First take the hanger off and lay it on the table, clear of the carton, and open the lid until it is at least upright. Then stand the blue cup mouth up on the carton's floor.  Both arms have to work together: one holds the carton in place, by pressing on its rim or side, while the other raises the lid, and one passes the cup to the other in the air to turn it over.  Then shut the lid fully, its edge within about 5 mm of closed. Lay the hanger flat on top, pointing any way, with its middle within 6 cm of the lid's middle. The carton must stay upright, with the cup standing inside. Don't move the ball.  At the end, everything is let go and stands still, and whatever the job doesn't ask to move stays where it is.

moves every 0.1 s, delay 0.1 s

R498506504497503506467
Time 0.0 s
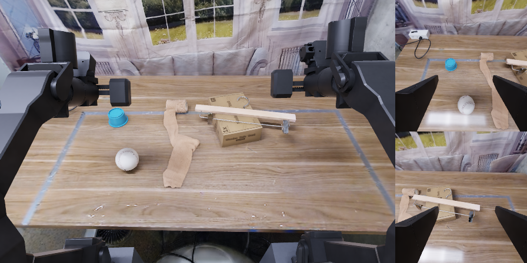C547 R567594378497560580600500504087 L442596373498564577600500502087

R496512509493507513467
R494518513489512519482
R492522515487514523500
R490526518485517525500
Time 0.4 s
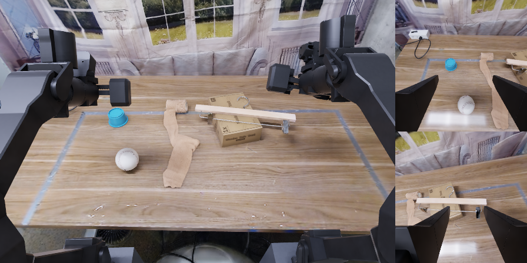C547 R565601382493570571597522487055 L442596373498564577600500502086

R490527519484518526500
R490527519483520524500
R490527519483521523500
R490526518482523522500
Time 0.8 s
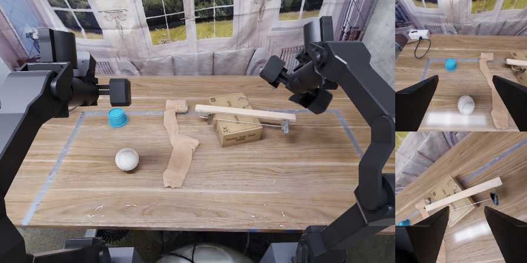C547 R561612390486581557577545454053 L442596373498564577600500502086

R490526519481524522500
R490526519480525520500
R489527519480525519500
R490526518480526517500
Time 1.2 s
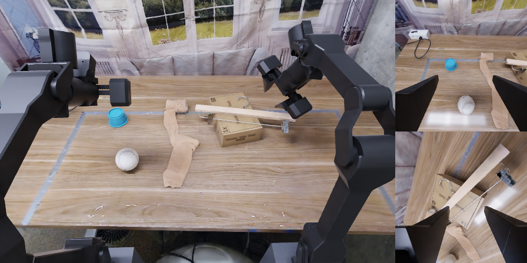C547 R556623397479590539541544420053 L442596373498564577600500502086

R490526519479527516500
R491524518479527513500
R491524517480526512500
R492519514483521509500
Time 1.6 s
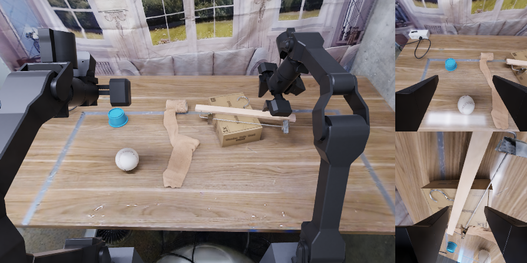C547 R552634404474594521501522402053 L442596373498564577600500502086

R493515512486518507500
R496507506493510504500
R499502502498503501500
hold
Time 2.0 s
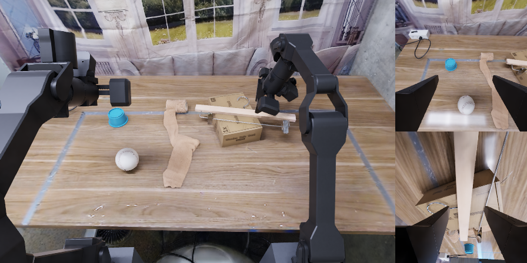C547 R551638407471595514484509402053 L442596373498564577600500502086

hold
hold
hold
R496505502500499502500
R493511504500499503500
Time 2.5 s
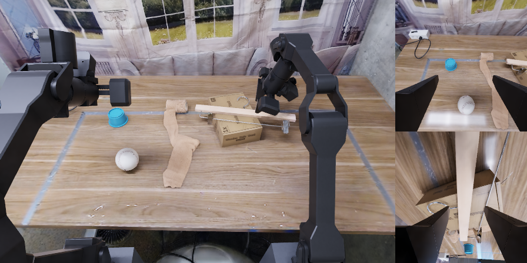C547 R550638407470595514484509402053 L442596373498564577600500502086

R490517504500499503500
R491519504
R493516503
R495512502
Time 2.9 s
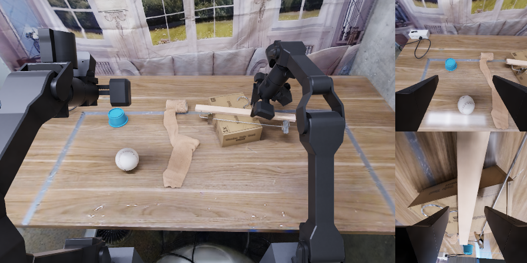C547 R547645409468594513486509401053 L442596373498564577600500502086

R498506501500500501460
R499502501500500501460
R500499500500500501461
R500500500500500500476
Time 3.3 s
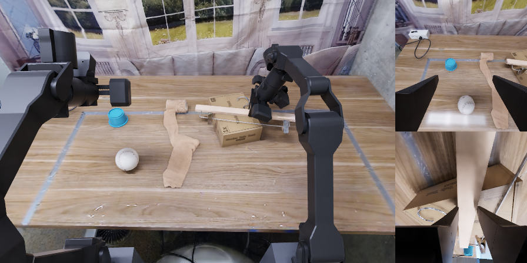C547 R546647409467593513485509401023 L442596373498564577600500502086

R499501500500500500477
R500500500499500500477
R504494500500502500490
R507488500501505501490
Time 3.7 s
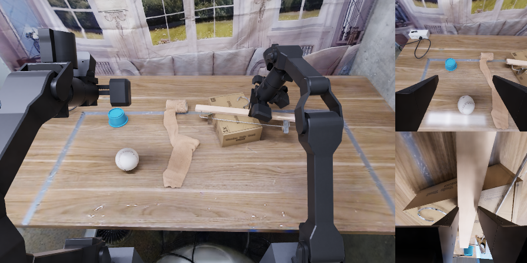C547 R547646409467594513485508401023 L442596373498564577600500502086

R518482500502513503490
R527479500502520504490
R540482502504529505490
R548485503505534506490
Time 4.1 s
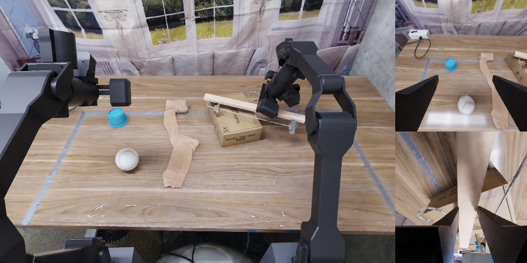C547 R557639409468591524460510409023 L442596373498564577600500502086

R554493503505537507490
R555498503504536507490
R548511503501532503490
R540521503498529501490
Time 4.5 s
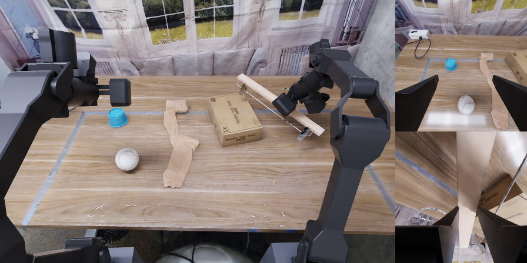C547 R578639411478587543420509441023 L442596373498564577600500502086

R528534502494522498490
R520541502491516495490
R512538501491511495490
R507532501493507497490
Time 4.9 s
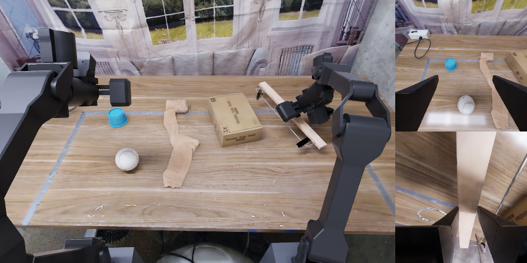C547 R587654411494593537409509460023 L442596373498564577600500502086

R504521502497504499490
R501513502
R500504502
hold
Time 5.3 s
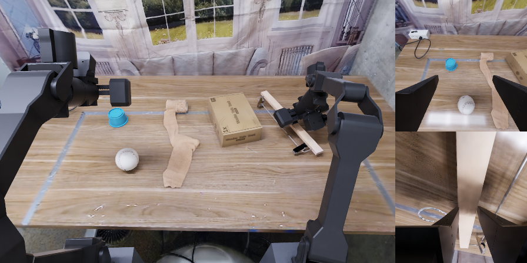C547 R588660412496594535407509463023 L442596373498564577600500502086

hold
hold
R500501500500500500531 L510508507499505501460
R500500500500500500531 L521515515498510502460
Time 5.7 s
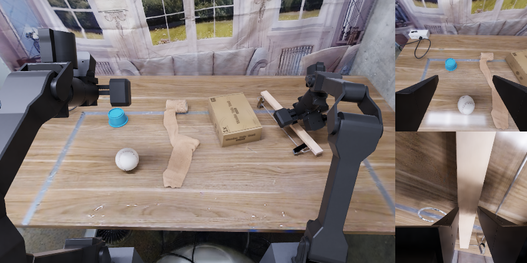C547 R588660412496594535407509463025 L443597374499564577600501500072

R496491496500500500528 L533524523497516502460
R493481492500500501507 L539528527497518503460
R479473487500500504460 L544531530497520503472
R468472483500500507460 L546532532497520503486
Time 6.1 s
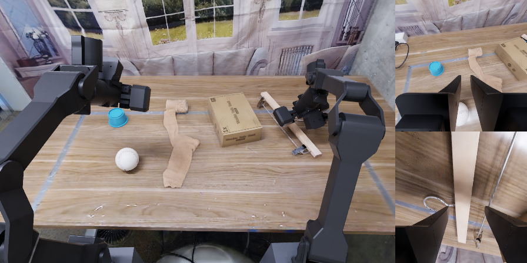C547 R585654409494594535407508463039 L457608384515568572597504476000

R452474479501500509461 L546532533498519503500
R443476476502501509483 L547533532498519503500
R439482471502503509500 L547532532498519503500
R441485467503504508500 L546533533498518502500
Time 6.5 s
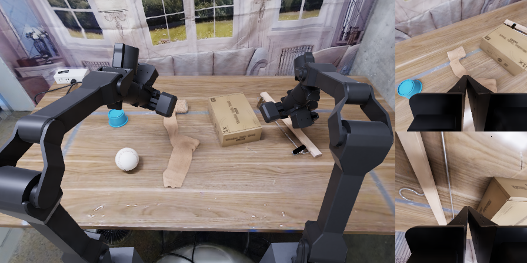C547 R563644400483591537406497465000 L476622397531572563587506451000

R448495468504503507500 L546532533499518502500
R453501471504503507500 L546532532499517502500
R467507481503502505500 L544530529499516502500
R478510489502501503500 L542528526499514501500
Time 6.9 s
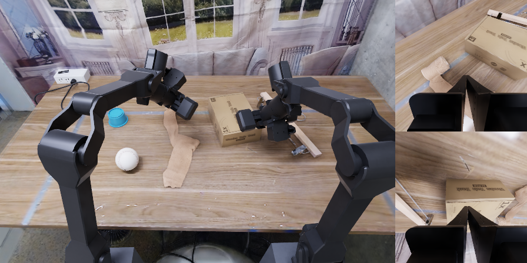C547 R544643388477588542406490469000 L494636410543574552573506431000

R490506496 L534523520500511501500
R497501499 L527518515500508500500
L514508508500504500500
L505502502
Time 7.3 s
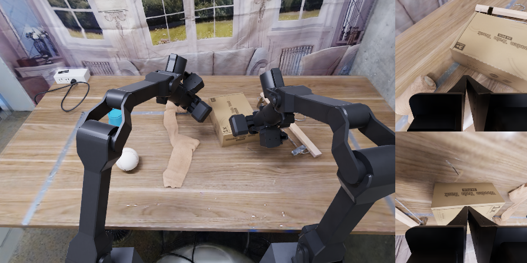C547 R542645388476587543405489469000 L505645416548575546564506423000

hold
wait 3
R496506504 L504502503504504502500
R493511507500501500500 L508507506506509505500
R493513507 L511512509508513507500
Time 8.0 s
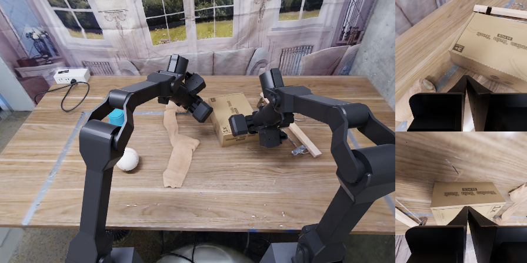C547 R541647389476587543406489469000 L506646417549574546559511420000

R496512504 L514513510510516508500
R499512499 L513511508508513507500
R501512495 L513508506506510505500
R502513493 L510503504502504502500
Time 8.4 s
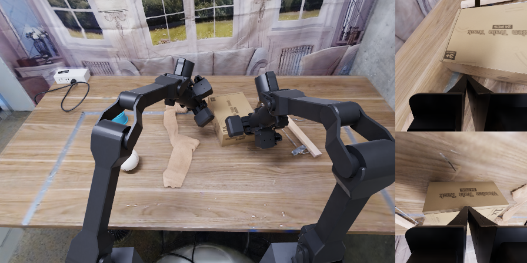C547 R540648391476585546405490469000 L511650420551574545542524413000

R502515492 L508499502
R502513493497501499500 L505496501
R501511494497501499500 L504495500
R501510495497500499500 L503495500
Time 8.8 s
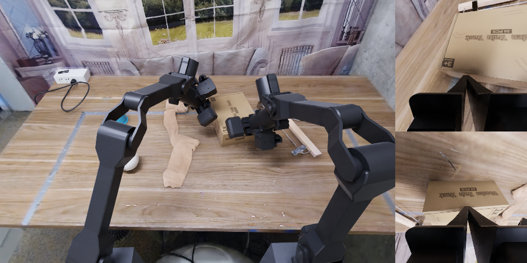C547 R540648391476584548405490469000 L513649421551574545541525412000

R501510495496500499500 L503494500
R501510495496500499500 L503491501
R501510494496500499500 L503488501
R501510494497500499500 L505486500
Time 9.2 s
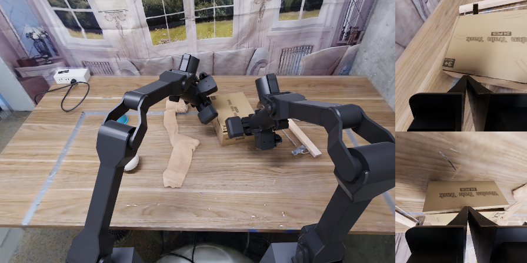C547 R540648391476584548405490470000 L513646421550574545541525412000

R501510494497500499500 L505486500
R501510494496500500500 L504487500
R501510495496500500500 L504486501
R501510495497500499500 L505487501
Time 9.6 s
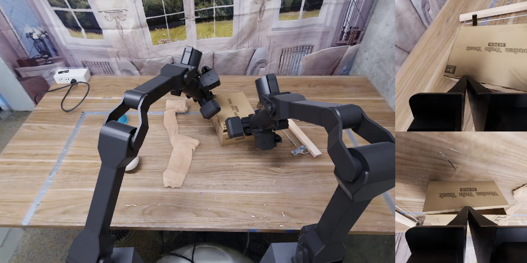C547 R540648391475584548405490470000 L515640421551574545541525412000

R502510494497500499500 L506487501
R501510494496500499500 L506489500
R501510495496500499500 L505491501
R501510495497500499500 L503496501
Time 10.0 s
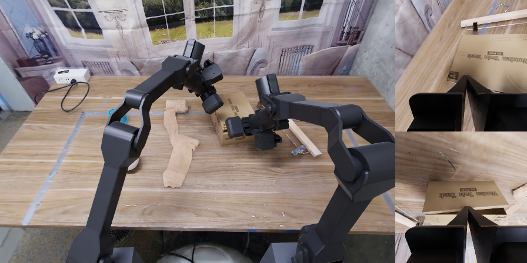C547 R540648391476584548405490470000 L518635422551574545541525412000

R501510495497500499500
R502510494496500499500
R501510495496500499500
R501510494497500499500
R501510495497500499500
R501510494496501500500
R501510495496500499500
R501510494496500499500
R501509495497500499500
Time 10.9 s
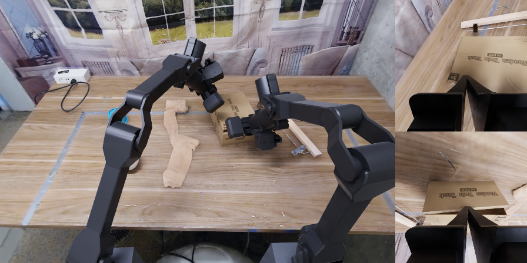C547 R540648391476584548405490470000 L518635422551574545541525412000

R501510494497500499500
R501510494497500499500
R501510495497500500500
R501510495496500500500
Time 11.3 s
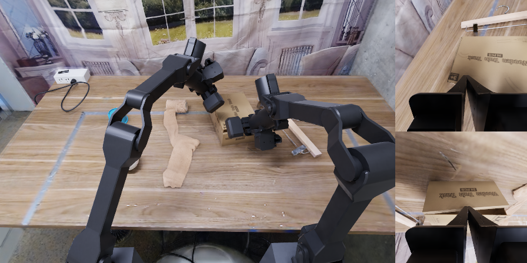C547 R540648391476584549405490470000 L518635422551574545541525412000

R501510495496500499500
R501509495497500499500
R501509495497500499500
R502510494496500499500
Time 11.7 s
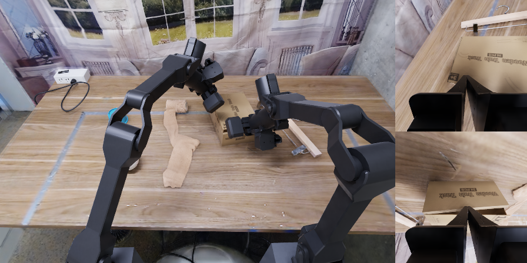C547 R540648391476584548405490470000 L518635422551574545541525412000

R501510495497500499500
R501510494497500499500 L500499501495492494540
R501510494496500499500 L500498501491484488540
R502510495496501499500 L500498502486477483536
R501510495497500500500 L500496503484475481514
R501510494497500500500 L499496503483474480500
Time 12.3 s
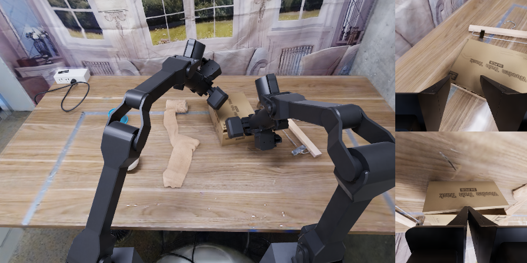C547 R540648391476584548405490470000 L518635423552571547567500426046

R501511494496500499500 L500497502483474480500
R501511495496500499500 L500497502483475479500
R501510495497500499500 L499497503482475479500
R501509495497500499500 L500497503482475478500
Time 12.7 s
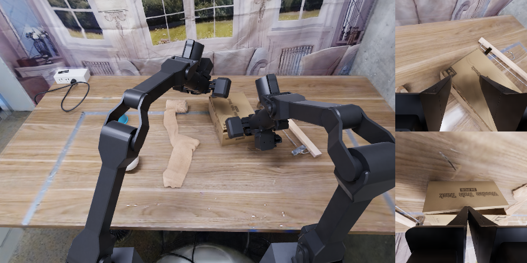C547 R540648391476584549405490470000 L518634424553568550584465459044

R501510495496500499500 L500496502483475478500
R501510495497500499500 L500500502485478481500
R501509495497500499500 L499503502487482484500
R501510494496500500500 L498512501493491491500
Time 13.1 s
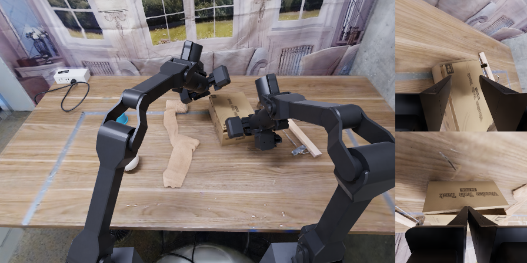C547 R540648391476584548405490470000 L518634425553565554579439496044

R501510495496500500500 L496520500497496496500
R501510494497500499500 L498520500
R501510494497500499500 L499518500
R501510494496500499500 L503509501
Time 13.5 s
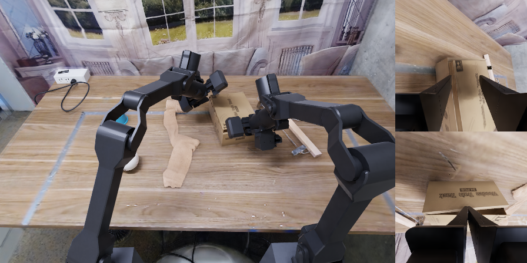C547 R540648391476584548405490470000 L517641425554565554577436500044

R501509495496500499500 L506504501
R501510495497500499500 L507493501
R501510494497500499500 L506488501
R501510494496500499500 L505485500
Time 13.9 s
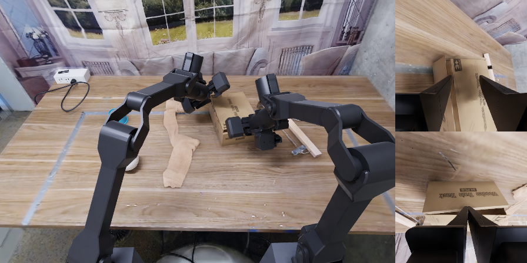C547 R540648391476584548405490470000 L519640426554565554577436500044

R501510495496500499500 L505483500
R501510495497500499500 L506483501
R501510495497500499500 L508484501
R501510495496500500500 L508486500
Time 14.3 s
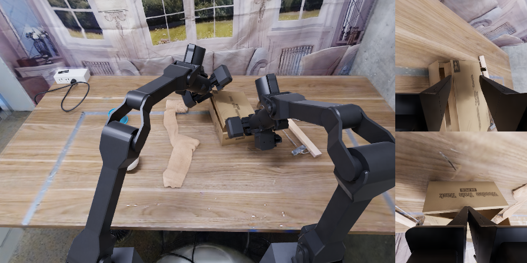C547 R540648391476584548405490470000 L521634427553565554577436501044

R502510495496500500500 L507487500
R501510494497500499500 L505492500
R501510494497500499500 L503497499
R501510494497500499500 L502501499
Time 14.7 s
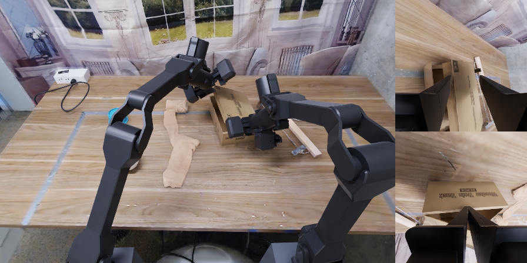C547 R540648391476584548405490470000 L522631427553565554577436500044

R501511494496500499500
R501510495496500499500
R501510495497500499500
R501510494496500499500
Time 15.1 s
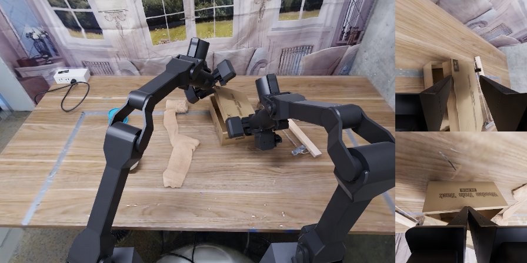C547 R540648391476584548405490470000 L523631427554565554577436500044

R501510494496500499500
R501509495497500499500
R501510494497500499500
R501510494496500499500
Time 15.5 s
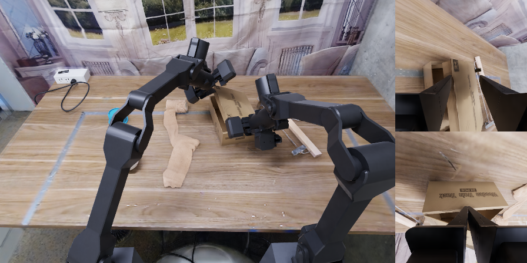C547 R540648391476584548405490470000 L523631427554565554577436500044

R501510495496500499500
R501510495497500499500
R501510494497500500500
R501510494497500500500
R501510495497500499500
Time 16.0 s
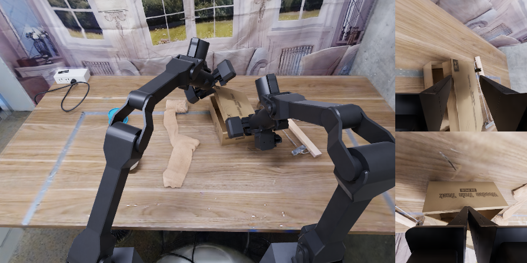C547 R540648391475584548405490470000 L523631427554565554577436500044

R501510495496500499500
R501510495496500499500
R501510494497500499500 L492498499
R501510494497500499500 L485495497
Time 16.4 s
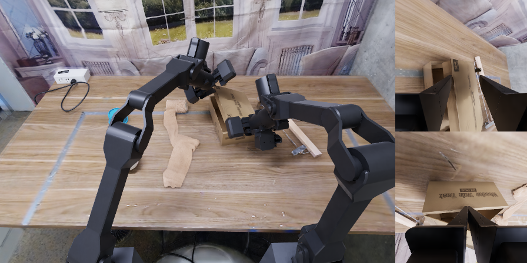C547 R540648391476584548405490470000 L522631426554565554577436501044

R502510494496500499500 L482502498501498499460
R501509495496500499500 L484510501503496497460
R501510495496500499500 L489516497503496496472
R501510495497500500500 L492516492504496495493
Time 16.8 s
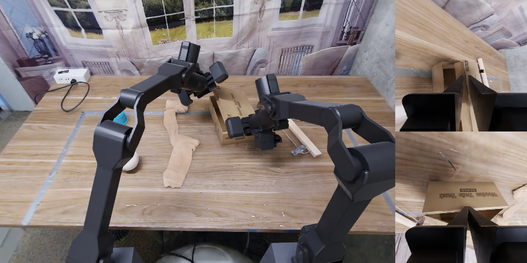C547 R540648391476584548405490470000 L516634425554562557575433502000

R501510494497500500500 L498514483505498493500
R501509494497500499500 L504514476506500492500
R501510495496500499500 L508516474505501492500
R501510495496500499500 L509514476505502492500
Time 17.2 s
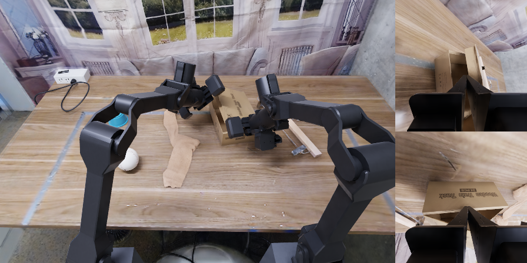C547 R540648391476584548405490470000 L516640417558552563568427497000

R501510495497500499500 L514515481504503493500
R501510494497500499500 L519516485504503494500
R501510494496500499500 L513509492503502497500
R501510495496500499500 L504504497
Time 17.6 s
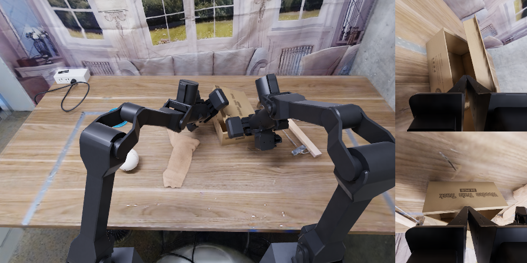C547 R540648391476584548405490470000 L523645410565543563561421491000

R501509495497500499500 L501492502499500499500
R501510495497500499500 L504484504499499498500
R501510495497500500500 L508474507499499496500
R501510495497500500500 L511469509498498494500
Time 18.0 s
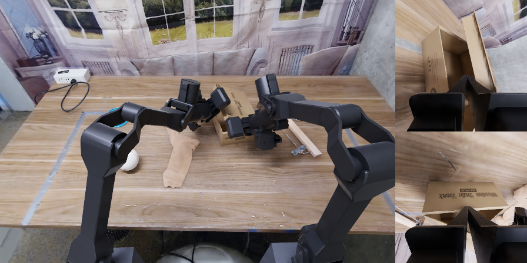C547 R540648391476584548405490470000 L524640412565543563560420493000

R501510494497500499500 L515466510497498493500
R501510495496500499500 L519466509497499492500
R501510495496500499500 L525469509496500492500
R501509495497500499500 L528473509496500492500
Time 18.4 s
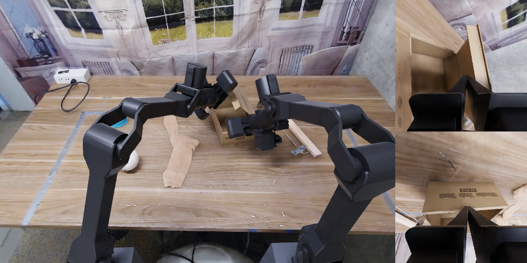C547 R540648391475584548405490470000 L531627417568538563551414497000

R501510494497500499500 L533479509496501493500
R501510494496500499500 L535483510496501493500
R501510495496500499500 L537487510496501492500
R501509495497500499500 L538491510496502492500
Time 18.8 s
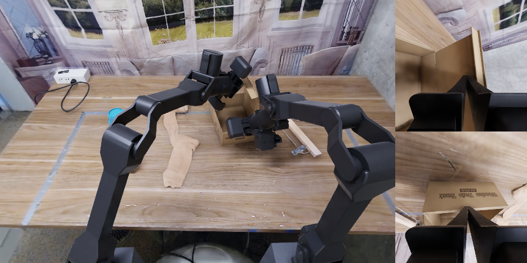C547 R540648391476584548405490470000 L545620420572535560542409502000

R502510494497500499500 L535496509496502493500
R501511494496500499500 L531498507496501494500
R500501495496500500500 L517500504498500497500
R501491495497500500500 L506499500
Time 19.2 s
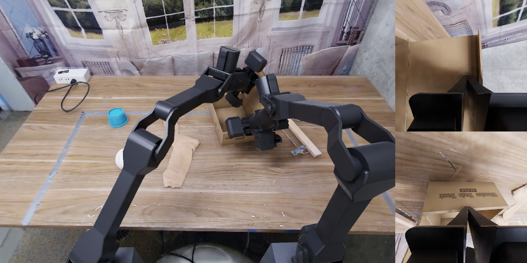C547 R540648390476585547405490470000 L557620423576532556534406507000

R502495495497501499500
R501497499
hold
hold
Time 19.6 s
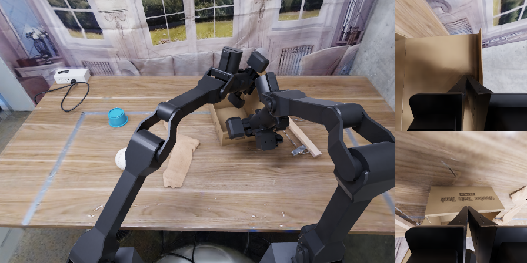C547 R540648388478587544405490471000 L557620423576532557535406506000

hold
hold
R499495490502494498500 L487499494501499501500
R498488481505489496500 L473498490502498503500
R495483475510479492540 L456501488505496507540
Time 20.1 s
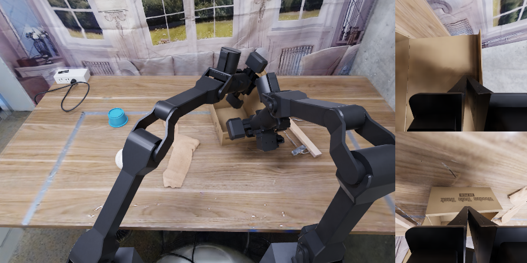C547 R540646385476586545407493464000 L552620421575532558536407505000

R492480473513471490540 L446504488507495510540
R489480472517465487540 L437511490509494514540
R486479474520462485540 L433515494509494516540
R486481474521462484538 L432517495509493518538
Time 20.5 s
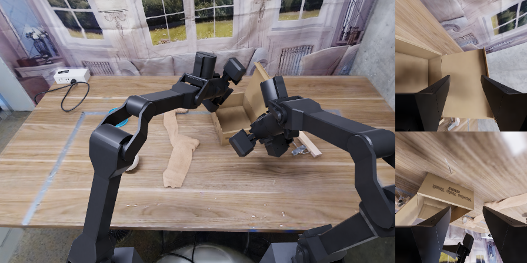C547 R536638373468580550433519428060 L528622417564538567552415498062

R487480474522462483526 L432515495509493518525
R487480474523462483500 L433516494508493519500
R486479474524463483500 L433516493506493519500
R485481473525463482500 L433515493505493519500
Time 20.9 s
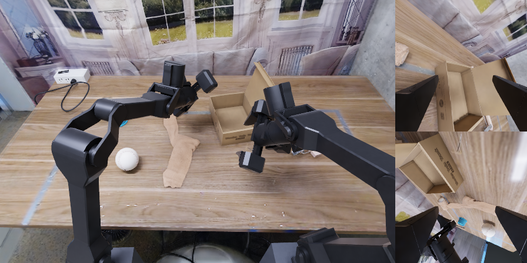C547 R531630363457572555485554417086 L501628414547544576572431495086

R486481474526464482500 L432516494504493519500
R486480474527465483500 L434516495503493520500
R486479474527465483500 L434515494502493520500
R486480473529465483500 L438516495501493518500
